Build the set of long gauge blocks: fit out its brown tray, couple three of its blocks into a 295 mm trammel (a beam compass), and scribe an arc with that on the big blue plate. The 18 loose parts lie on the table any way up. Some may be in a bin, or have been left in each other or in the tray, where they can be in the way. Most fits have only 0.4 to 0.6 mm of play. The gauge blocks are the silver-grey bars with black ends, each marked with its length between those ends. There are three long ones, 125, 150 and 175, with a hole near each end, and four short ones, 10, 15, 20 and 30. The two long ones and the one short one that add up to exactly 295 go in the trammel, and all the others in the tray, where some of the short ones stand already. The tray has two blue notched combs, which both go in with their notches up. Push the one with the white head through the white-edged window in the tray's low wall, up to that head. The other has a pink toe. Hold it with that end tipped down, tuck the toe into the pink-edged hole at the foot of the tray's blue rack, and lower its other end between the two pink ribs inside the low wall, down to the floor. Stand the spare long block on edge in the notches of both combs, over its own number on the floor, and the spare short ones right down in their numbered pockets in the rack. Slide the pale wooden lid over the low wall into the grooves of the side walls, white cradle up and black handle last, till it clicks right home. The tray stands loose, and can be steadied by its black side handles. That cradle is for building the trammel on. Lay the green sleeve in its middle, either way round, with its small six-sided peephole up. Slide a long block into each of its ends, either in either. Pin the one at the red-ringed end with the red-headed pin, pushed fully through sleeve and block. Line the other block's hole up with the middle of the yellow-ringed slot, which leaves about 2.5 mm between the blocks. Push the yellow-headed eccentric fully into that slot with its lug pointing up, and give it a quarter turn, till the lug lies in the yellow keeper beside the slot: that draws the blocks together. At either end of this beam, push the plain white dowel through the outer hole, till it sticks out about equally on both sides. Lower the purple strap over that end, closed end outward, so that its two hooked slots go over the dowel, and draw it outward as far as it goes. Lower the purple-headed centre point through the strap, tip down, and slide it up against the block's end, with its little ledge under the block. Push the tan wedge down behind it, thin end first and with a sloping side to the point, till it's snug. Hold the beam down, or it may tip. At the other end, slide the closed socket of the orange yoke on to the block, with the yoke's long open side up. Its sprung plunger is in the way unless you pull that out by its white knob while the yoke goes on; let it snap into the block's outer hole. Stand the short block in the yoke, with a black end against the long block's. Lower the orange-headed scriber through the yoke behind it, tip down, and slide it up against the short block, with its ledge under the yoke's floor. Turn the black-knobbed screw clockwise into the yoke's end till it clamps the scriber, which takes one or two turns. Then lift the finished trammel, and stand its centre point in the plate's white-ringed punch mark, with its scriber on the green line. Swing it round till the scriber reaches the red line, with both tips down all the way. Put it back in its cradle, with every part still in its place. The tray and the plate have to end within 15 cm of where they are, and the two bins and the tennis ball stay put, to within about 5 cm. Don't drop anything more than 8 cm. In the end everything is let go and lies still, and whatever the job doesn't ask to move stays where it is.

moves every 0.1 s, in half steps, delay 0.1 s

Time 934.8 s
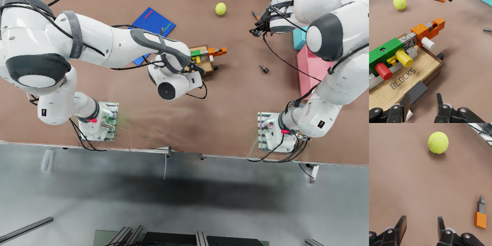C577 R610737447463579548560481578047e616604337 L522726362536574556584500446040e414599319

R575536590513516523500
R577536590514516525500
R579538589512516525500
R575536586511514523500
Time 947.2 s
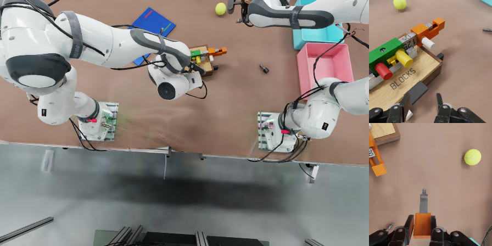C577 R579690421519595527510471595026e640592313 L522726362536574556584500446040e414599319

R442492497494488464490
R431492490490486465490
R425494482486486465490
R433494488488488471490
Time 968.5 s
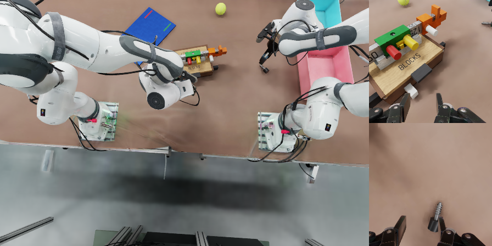C577 R620737391497600493566507574048e665595314 L513726353536574556584500446040e406596317

R543512489495536522500
R528506494497528518500
R520502495497524518500
R514500497497522516500
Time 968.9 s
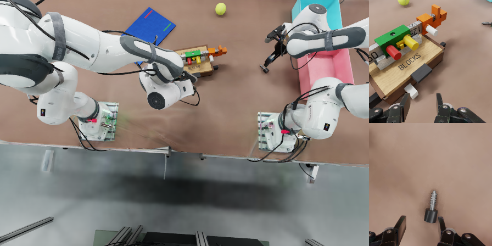C577 R628741389489599491575514565048e670597312 L513726353536574556584500446040e407596317

R516502499497522516500
R516502501497520514500
R514500501499518514500
R512498501499518514500e525510486
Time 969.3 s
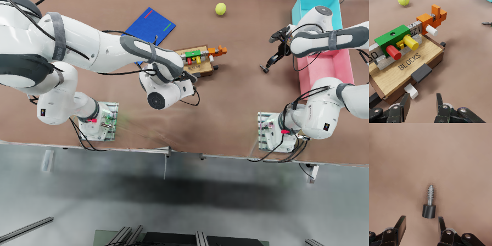C577 R631742388484598490579519559048e673598311 L513726353536574556584500446040e407596317

R510498503499516514500
R508498504499516514500
R504496504499514512500
R496492506501512510500
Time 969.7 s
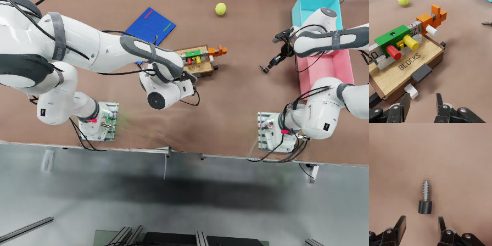C577 R635744387481598489581522555048e675599310 L513726353536574556584500446040e407596317

R492492506500510508500
R490490507500508508500
R492490506500508506500
R492490508502508506500
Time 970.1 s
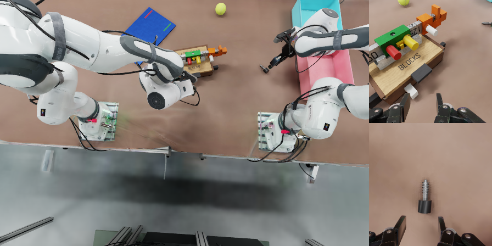C577 R635744386479597489581523553048e676599310 L513726353536574556584500446040e407596317

R494492508502506506500
R496492506
R498494504
R500496502
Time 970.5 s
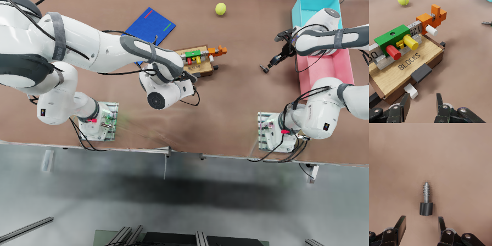C577 R634743387477597490582525551048e676599309 L513726353536574556584500446040e407596317

hold
hold
hold
hold
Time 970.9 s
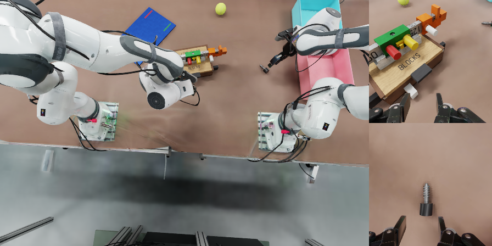C577 R634742388476597491582525551048e677599309 L513726353536574556584500446040e407596317

hold
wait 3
R498522498
R496540496
R496546496500502498500
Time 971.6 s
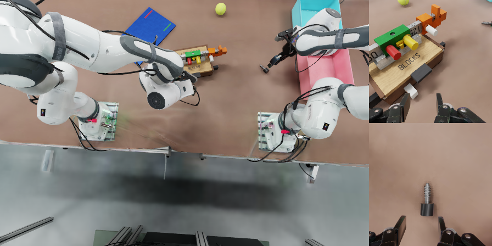C577 R633743387475596491582526551048e677599309 L513726353536574556584500446040e407596317

R500552496498502494500
R506548500497500490500
R510544501499498488500
R512538503499498488500
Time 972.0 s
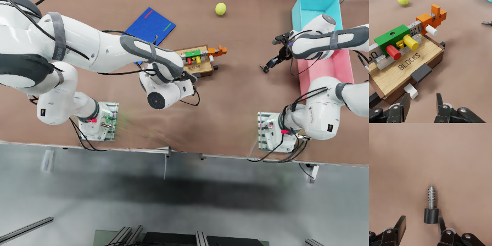C577 R630749386472595491582529550048e676600315 L513726353536574556584500446040e407596317

R516528503499498488500
R516524503499498490500
R516522505501498490500
R516524505501500490500
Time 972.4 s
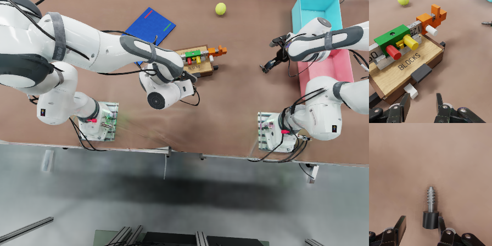C577 R629753386473596490582529550048e674600320 L513726353536574556584500446040e407596317

R514524505499498490500
R514520503499498490500
R516512505499498490500
R519506509501498490500
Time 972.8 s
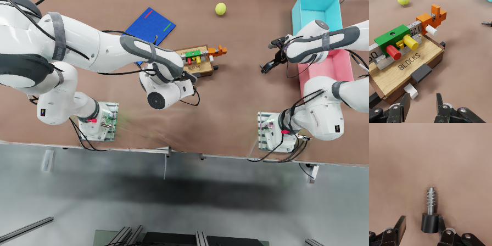C577 R629755385472596490582529550048e674601323 L513726353536574556584500446040e407596317

R521504509501498490500
R521504509501498490500
R521504509501498490500
R519504509501498490500
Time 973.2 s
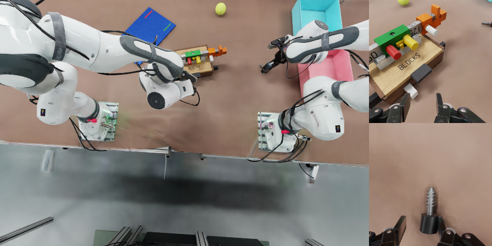C577 R629756385473596490582528550048e674601324 L513726353536574556584500446040e407596317

R514502507502498492500
R510500503
R504500502
hold
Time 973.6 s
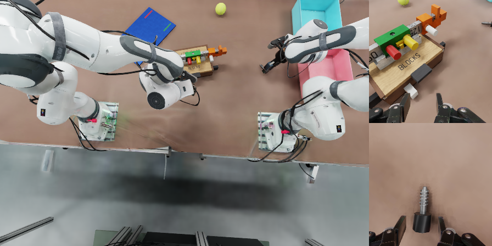C577 R632756386477597491582524551048e670600324 L513726353536574556584500446040e407596317

R496500498
R494500498
R494500498
R494500498
R494500498
R494500498
R494500498
R494500498
R494500498
R494500498
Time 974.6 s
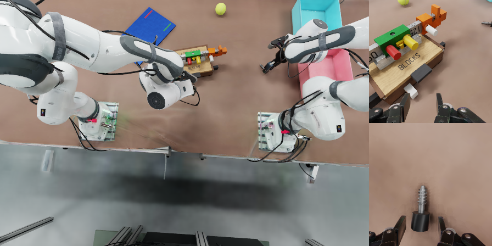C577 R632756386478597491583524551048e670600324 L513726353536574556584500446040e407596317

R494500498
R496500498
hold
hold
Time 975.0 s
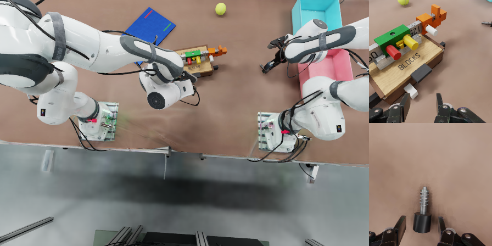C577 R631756386477597491583525551048e671600324 L513726353536574556584500446040e407596317

R502500500500500500460
R502500500500500500460
R502500500500500500460
R502500500500500500469
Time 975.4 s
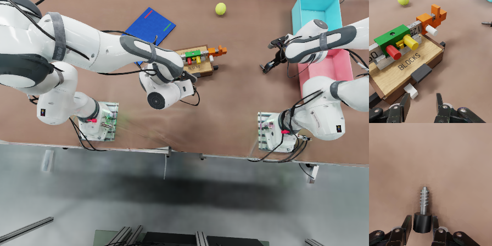C577 R631756386476597491583525550029e671600324 L513726353536574556584500446040e407596317

R502500500500500500474
R500500498500500498474
R500500498500498498474
hold
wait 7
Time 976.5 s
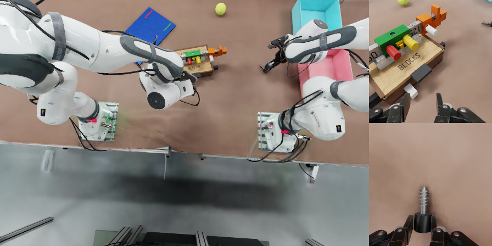C577 R631756386476597491583525550027e671600324 L513726353536574556584500446040e407596317

hold
R504500502
R504500502
R504500502
R504500502
R504500502
R504500502
R504500502
R506500502
R506482502
R504462502
R502432502
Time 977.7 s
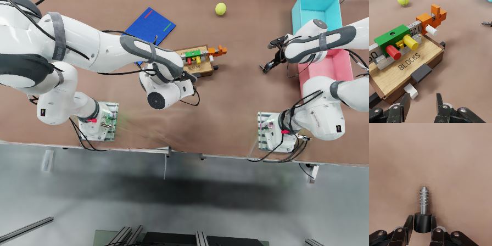C577 R630755386477597490582525551027e670599323 L513726353536574556584500446040e407596317

R504412502
R485418511504490506490
R461430522509478512490
R434442534513464515490
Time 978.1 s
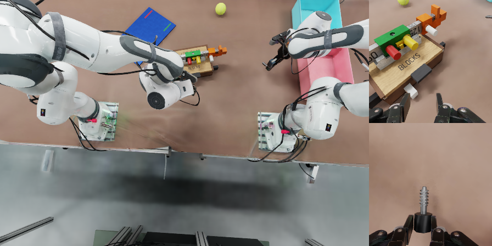C577 R631746386481598489581522555027e669597314 L513726353536574556584500446040e407596317

R420446541517456519490
R415448545517452519490
R415448547517450517490
R415450547517448517490
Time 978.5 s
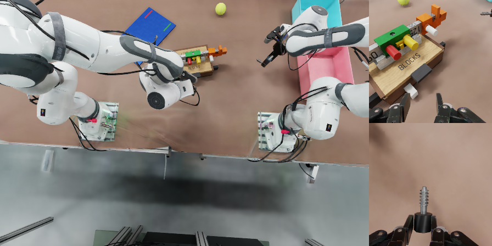C577 R621741389480597490567521572027e671598314 L513726353536574556584500446040e407596317

R419452549517448515490
R421452549517448515490
R421454547515448517490
R421454547515448517490
